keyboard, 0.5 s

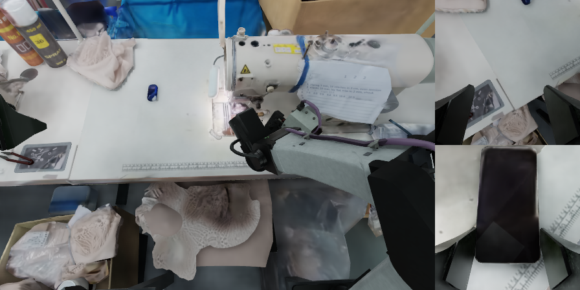R 202 549 275, 67 49 56, 65 -2 -76, 76. L -376 365 244, 40 57 72, 88 -2 -47, 87. Camera 569, 1 90 44, 100 -1 0

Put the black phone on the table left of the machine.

R> a55 r15 s23 q13 x41
